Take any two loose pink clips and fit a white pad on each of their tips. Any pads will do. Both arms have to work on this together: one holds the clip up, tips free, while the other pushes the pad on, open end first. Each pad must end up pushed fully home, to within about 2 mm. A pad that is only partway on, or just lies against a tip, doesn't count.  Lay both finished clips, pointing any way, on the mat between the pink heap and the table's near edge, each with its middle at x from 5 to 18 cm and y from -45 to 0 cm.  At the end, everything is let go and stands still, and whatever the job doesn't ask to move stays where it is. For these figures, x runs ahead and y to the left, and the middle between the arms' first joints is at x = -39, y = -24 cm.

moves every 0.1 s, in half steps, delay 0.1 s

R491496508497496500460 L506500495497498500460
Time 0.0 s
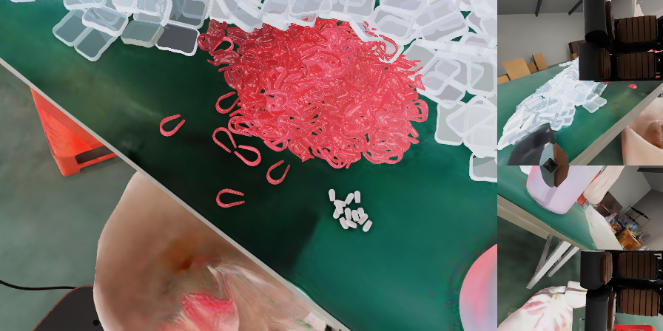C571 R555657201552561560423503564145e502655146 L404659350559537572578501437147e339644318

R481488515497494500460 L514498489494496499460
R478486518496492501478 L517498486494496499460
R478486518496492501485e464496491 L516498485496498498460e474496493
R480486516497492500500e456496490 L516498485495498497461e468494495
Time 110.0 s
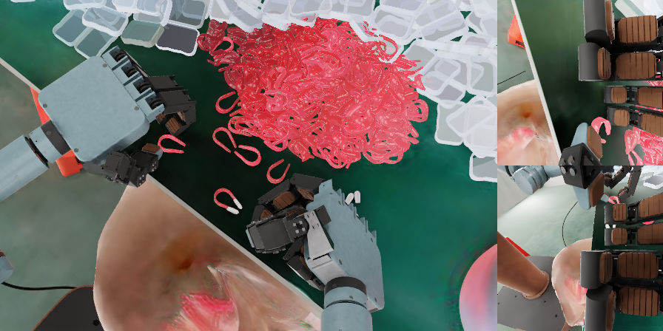C571 R506675291414551493463429440018e544637179 L478688325518598501554489583020e381648254

L501502502
hold
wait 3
L499476498
L499450496
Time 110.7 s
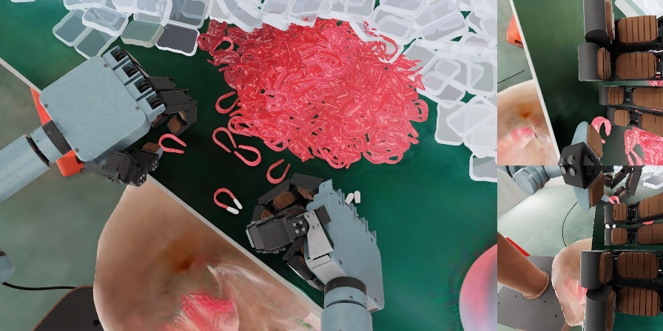C571 R506675291414551493463429440018e544637179 L478688326518598501554489583017e381648254

L499466496
L500492500
hold
hold
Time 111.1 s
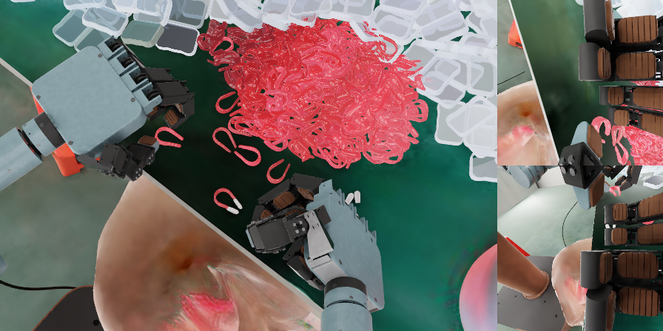C571 R506675291414551493463429440018e544637179 L477683326518598501554489583017e379647252

hold
R503500500502500499500e502500499
R510498502504498492500e504498499
R519496505507496484500e509494498
R526492507511494476500e514490499
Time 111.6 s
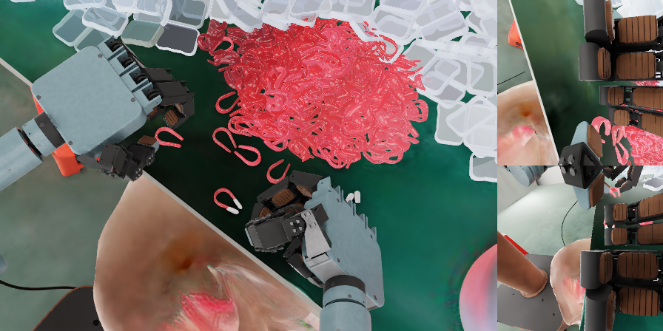C571 R507674292416554493461432438018e545637179 L477683326518598501554489583017e379647252

R532494508513490469500e517488499
R533492506517488463500e519486498
R534494503516486459500e520484496
R531498500513484456500e522482498
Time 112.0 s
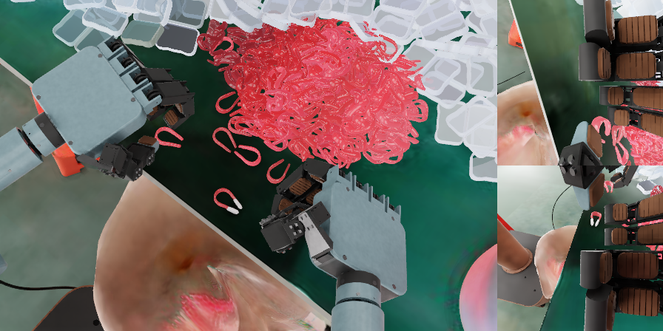C571 R513672293433574494452451428018e548634178 L477683326518598501554489583017e379647252

R529500497513482456500e522480498
R526506494512480454500e522480495
R525514490509478454500e522480495
R524518485506478457500e521480494
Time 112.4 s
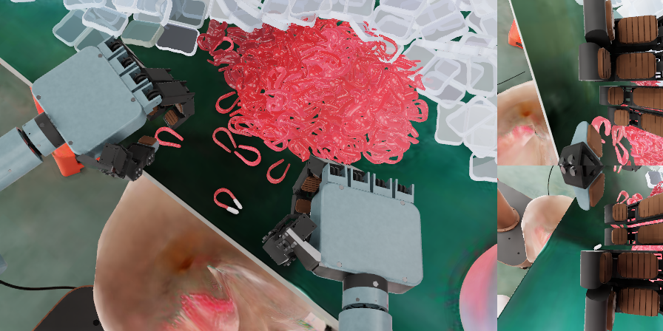C571 R518673293462593494450475417018e552630178 L477683326518598501554489583017e379647252

R526522484504480458500e519482495
R522524482502480462500e516484495
R520524481500482469500e515486493
R520522484500486474500e512488496
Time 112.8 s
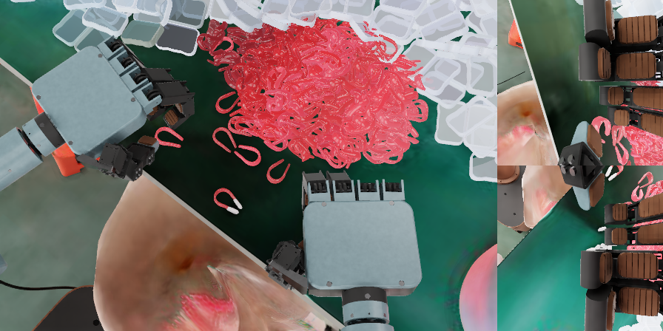C571 R523677289492599494459491409018e556626177 L477683326518598501554489583017e379647252

R517518486499490480500e509490498
R509512492498494488500e504494499
R503504497e502498499
hold
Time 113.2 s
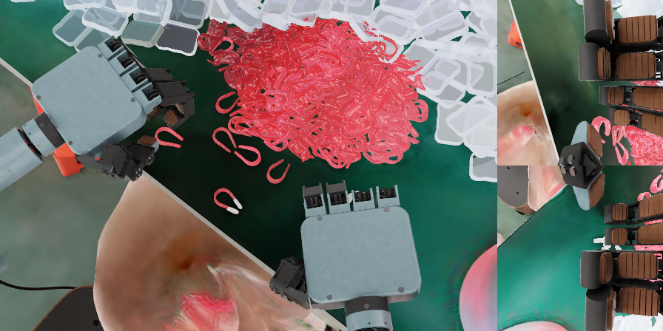C571 R525680287505600493464495407018e558625176 L477683326518598501554489583017e379647252

hold
hold
hold
R502504499500500500540
R500506500500500500540
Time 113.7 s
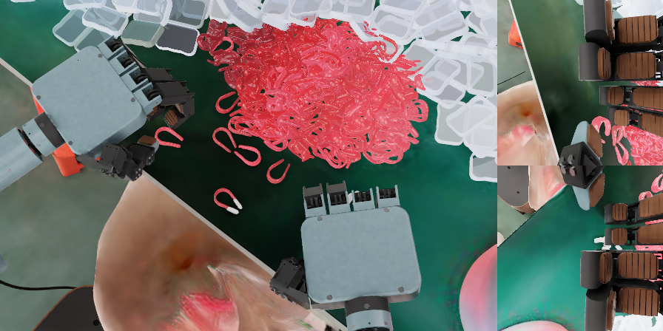C571 R525680287505600493464495407029e558625176 L477683326518598501554489583017e379647252

R500504500502500499540
R500502500500500500529
R500502500500500500516
hold
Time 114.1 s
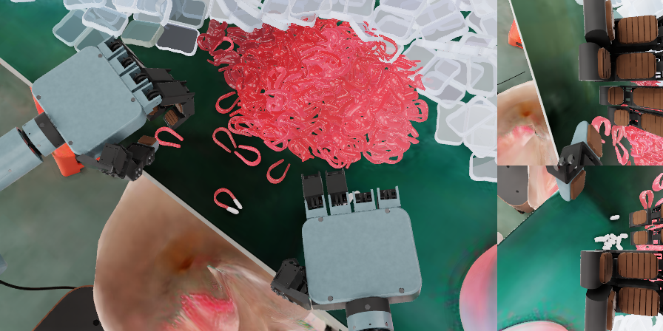C571 R526681287505600494464496407082e558625176 L477683326518598501554489583017e379647252

hold
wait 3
R500504500
R500506500
R500504500
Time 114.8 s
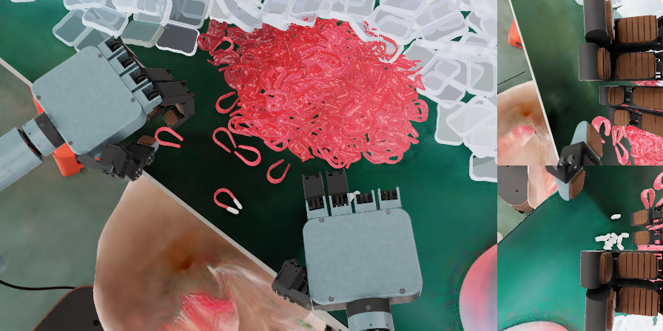C571 R526681287505600494464496407083e558625176 L477683326518598501554489583017e379647252

R501504502
R501504502
R498504501
R498504501
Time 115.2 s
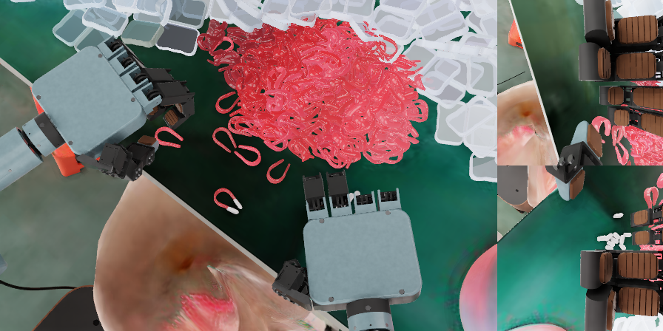C571 R526683287505600494464496407084e557625176 L477683326518598501554489583017e379647252

R501506502
R501506502
R500504500e493510495
R500504500e493510495
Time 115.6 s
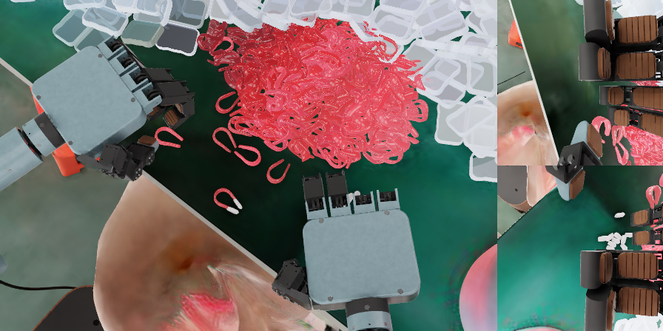C571 R526684287505600494464496407084e557625177 L477683326518598501554489583017e379647252

R500506500
hold
R500504500
R500504500
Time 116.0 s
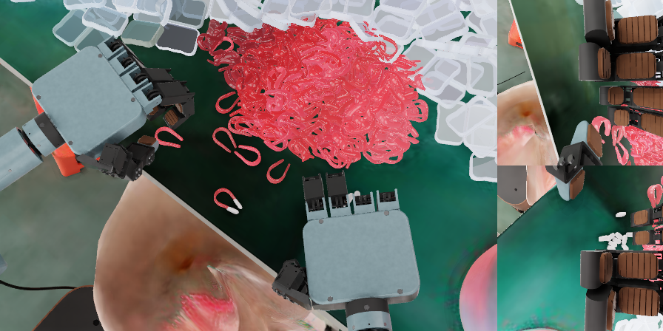C571 R527684287505600494464496407084e556626176 L477683326518598501554489583017e379647252

R500504500
R498504501
R500506500
R500504500
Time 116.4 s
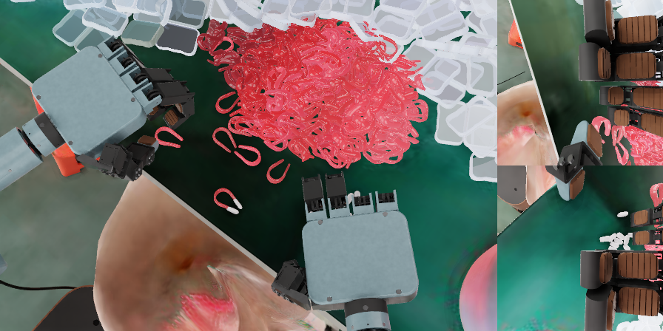C571 R526685287505600494464496407084e556627177 L477683326518598501554489583017e379647252

R500502500
R500504500
R500504500
hold
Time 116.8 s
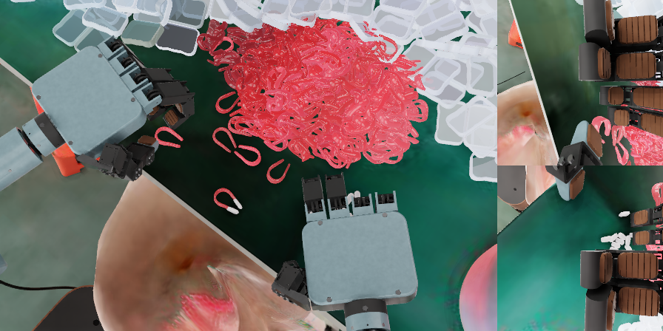C571 R526686287505600494464496407084e556627177 L477683326518598501554489583017e379647252

hold
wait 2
R501500492
R500500484
R498500481
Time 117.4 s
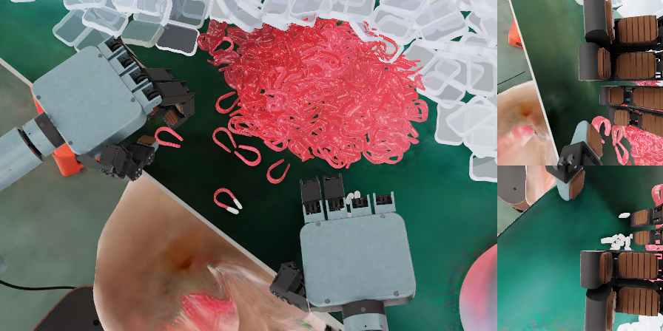C571 R526686287505600494464496407084e556627176 L477683326518598501554489583017e379647252

R500500482
R500500484
R501500486
R500500487
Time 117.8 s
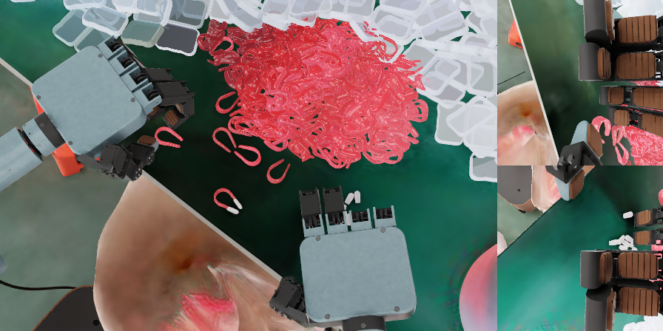C571 R526686283505600494464496407087e557628173 L477683326518598501554489583017e379647252

R500500487
R500500490
R501500492
R501500492
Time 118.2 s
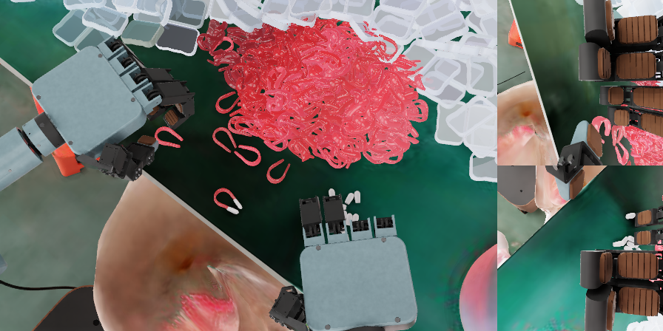C571 R526686281505600494464496407087e557628171 L477683326518598501554489583017e379647252

R499500493
R499500493
R499500493
R501500494
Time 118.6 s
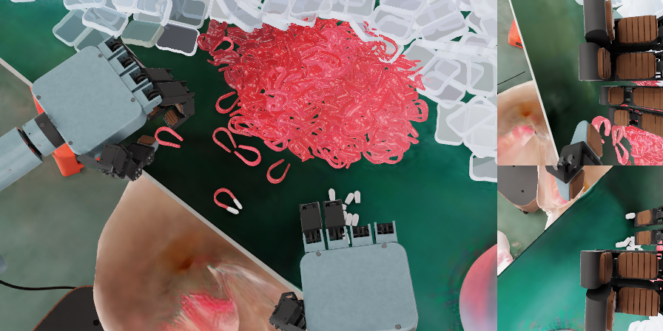C571 R526686279505600494464496407088e558628169 L477683326518598501554489583017e379647252

R502500496
R499500496
R499500496
R501500494
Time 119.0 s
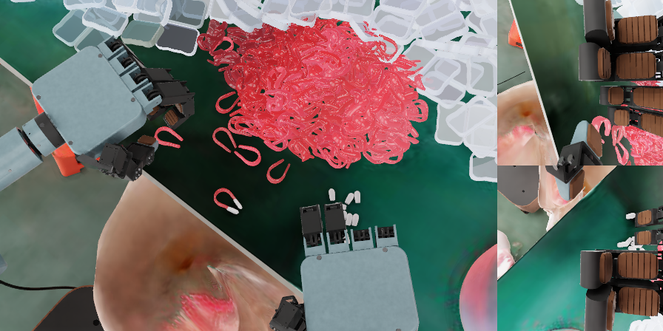C571 R526686278505600494464496407088e558628168 L477683326518598501554489583017e379647252

R501500494
R501500494
R499500496
R499500496
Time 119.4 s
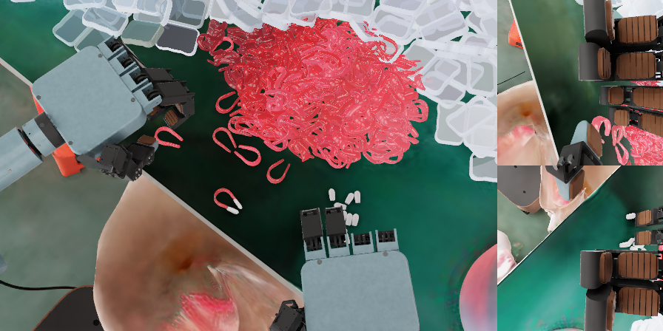C571 R526686277505600494464496407088e558628167 L477683326518598501554489583017e379647252

R502500496
R502500496
hold
hold
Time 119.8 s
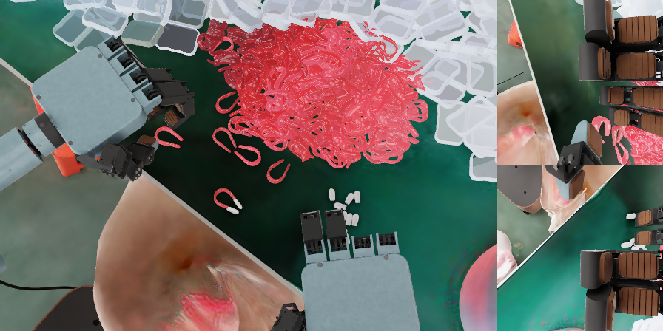C571 R526686276505600494464496407088e558628166 L477683326518598501554489583017e379647252

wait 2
R501502492498496501500
R502502483498494501500
R506500482500494500500
R506500482501494502500
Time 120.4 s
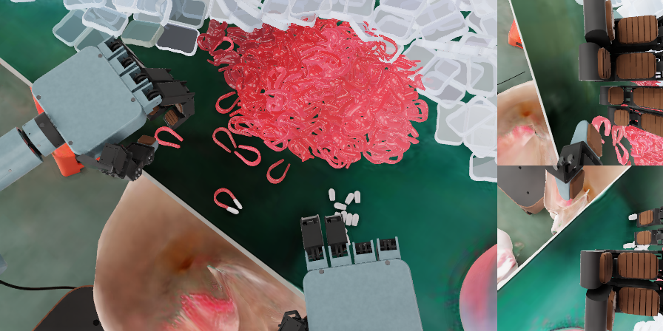C571 R526686274504600494467495406089e560626165 L477683326518598501554489583017e379647252

R505500481
R504500479
R502502483
R501502486
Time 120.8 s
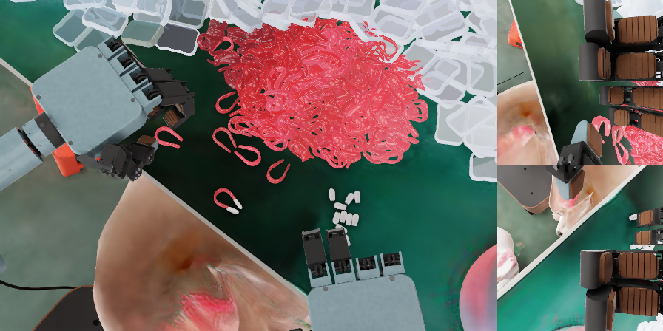C571 R527686270504600494469496405089e562625162 L477683326518598501554489583017e379647252

R500500487
R501500486
R501500489
R501500494
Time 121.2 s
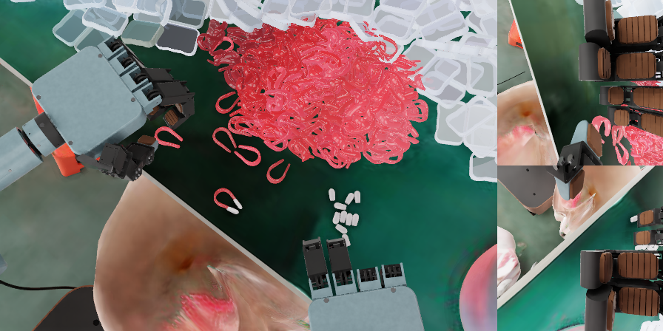C571 R527686267504600494469496405089e562625160 L477683326518598501554489583017e379647252

hold
R500500503
R499498508
R498498510
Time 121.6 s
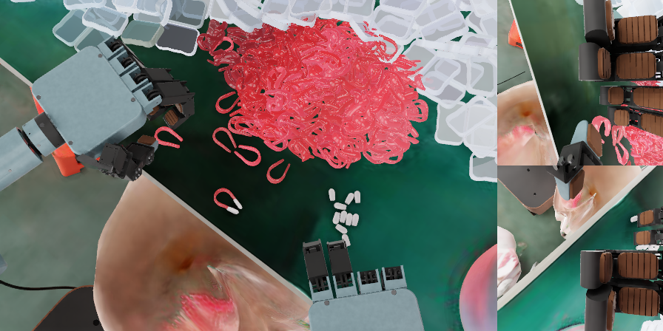C571 R527686267504600494469496405088e562624160 L477683326518598501554489583017e379647252

R499494506
R500490503
R500482503
R500474500
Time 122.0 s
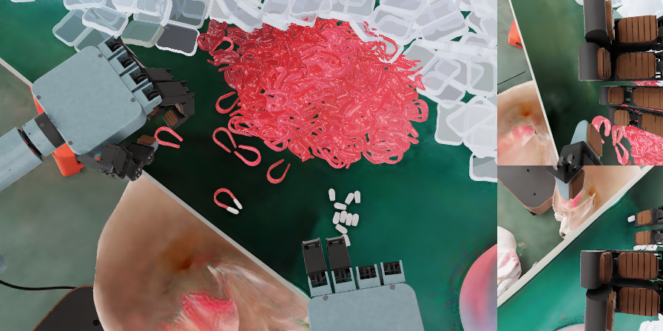C571 R526685268504600494469495405087e562624160 L477683326518598501554489583017e379647252

R500482500
R501496502
hold
hold
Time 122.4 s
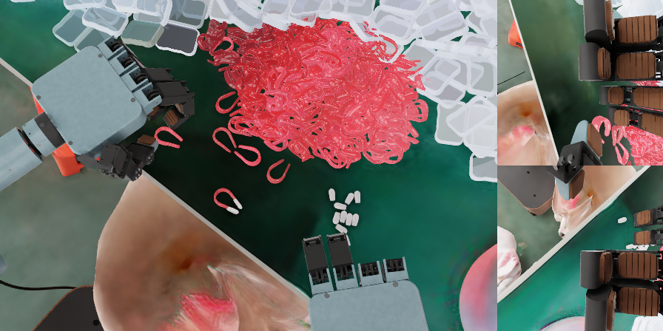C571 R526682268504600494469495405087e563624159 L477683326518598501554489583017e379647252

hold
hold
R500492500500500500460
R500488500500500500460
R500492500498500501480
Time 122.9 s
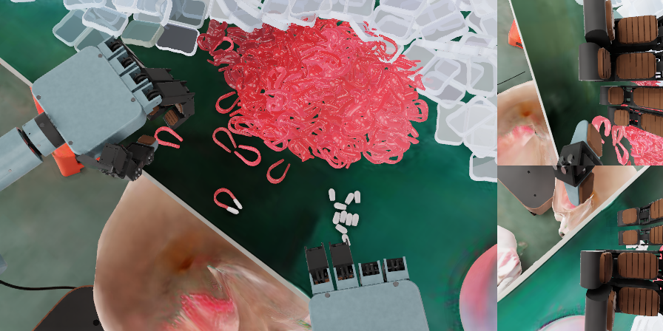C571 R526681268504600494469495405047e563624159 L477683326518598501554489583017e379647252

R500498500500500500485
R500500500500500500494
hold
hold
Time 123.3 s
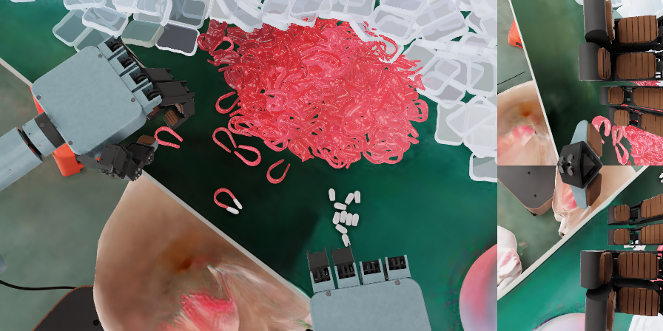C571 R526681268504600493469495405026e563623159 L477683326518598501554489583017e379647252

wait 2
R503502503e500500503
R509506511503502500500e499500511
R519514523506506501500e496502521
R525520531508506501500e493504529
R526518538511504501500e492504538
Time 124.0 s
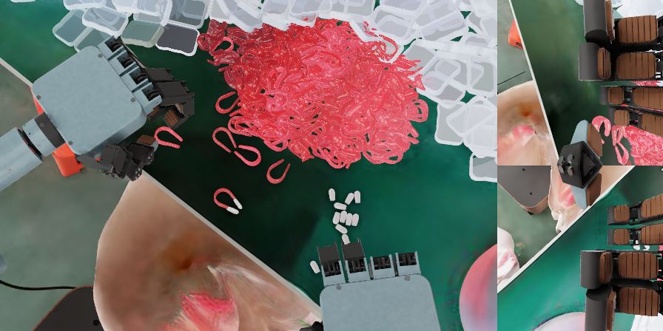C571 R530683271502600496466497406026e562623162 L477683326518598501554489583017e379647252

R525516544514500501500e490502542
R523514544516496500500e488502546
R516510541516492497500e486500550
R506504536516486500500e484498550
